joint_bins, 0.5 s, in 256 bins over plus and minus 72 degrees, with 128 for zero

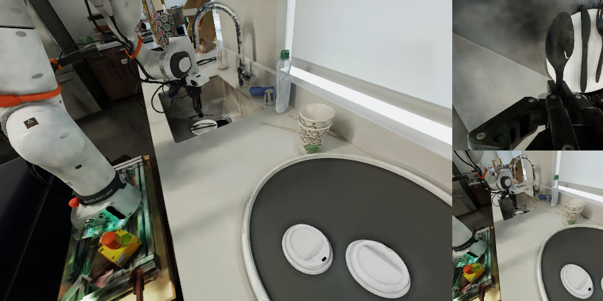R joints 23 16 13 -135 -9 151 62, 408 312 -31, -1 1 -100, 33 94 0, 7. Camera 276 -495 435, 20 71 -67, 91 -39 -15

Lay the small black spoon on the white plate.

134 145 125 138 122 134 127 0
